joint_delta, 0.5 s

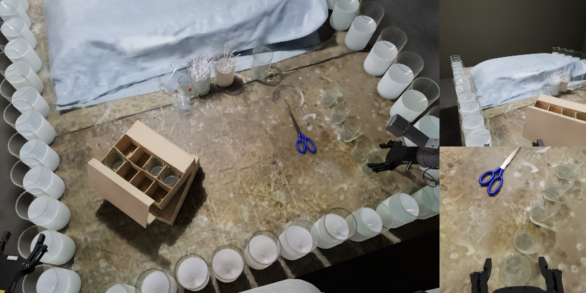R joints 77 97 -106 -83 54 11 44, 365 -506 102, 44 32 -84, 59 -81 0, 69. L joints 31 27 -56 -117 -31 30 -58, 363 427 294, 90 -36 -26, -37 -93 0, 70. Camera 119 56 1093, 38 -11 -92, -29 -96 0

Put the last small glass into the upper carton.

R483513509496498491502501
